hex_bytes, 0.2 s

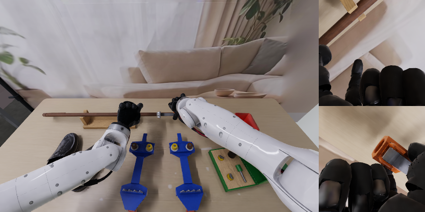R 85 547 472, -20 98 2, -1 2 -100, 34, tips -17 -127 203, 5 -170 205, -4 -124 120, -5 -129 104, 21 -117 96. L -114 474 417, 25 80 55, 0 -57 82, 46, tips -28 130 205, -4 180 198, -4 128 108, 4 136 94, 15 128 80. Camera 622, -1 72 70, 100 1 0

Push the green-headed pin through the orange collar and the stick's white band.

71280882D800800800FFF8008008008008008008008008008008008008008008008008008008008008007AF800800800800800800800800800800800800800800800
